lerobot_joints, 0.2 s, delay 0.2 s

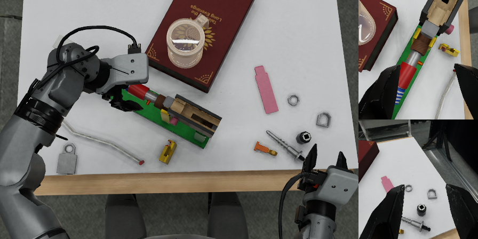R joints 53 -51 -5 -50 54 -3 -41, 187 -284 212, 88 -33 -34, -35 -94 0, 44. L joints -78 45 -68 28 -32 24 -74, 323 59 189, -12 -57 -81, -99 4 12, 58. Camera 125 -11 952, 18 -1 -98, -4 -100 0
{"right_j1.pos": 53.4, "right_j2.pos": -51.5, "right_j3.pos": -5.0, "right_j4.pos": -50.4, "right_j5.pos": 53.9, "right_j6.pos": -3.2, "right_j7.pos": -40.7, "right_grip.pos": 53, "left_j1.pos": -77.6, "left_j2.pos": 45.0, "left_j3.pos": -68.4, "left_j4.pos": 28.2, "left_j5.pos": -32.4, "left_j6.pos": 23.7, "left_j7.pos": -73.9, "left_grip.pos": 70}

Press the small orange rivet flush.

{"right_j1.pos": 53.4, "right_j2.pos": -51.5, "right_j3.pos": -5.0, "right_j4.pos": -50.4, "right_j5.pos": 53.9, "right_j6.pos": -3.2, "right_j7.pos": -40.7, "right_grip.pos": 54, "left_j1.pos": -82.1, "left_j2.pos": 41.5, "left_j3.pos": -75.6, "left_j4.pos": 22.3, "left_j5.pos": -21.4, "left_j6.pos": 21.6, "left_j7.pos": -70.6, "left_grip.pos": 71}
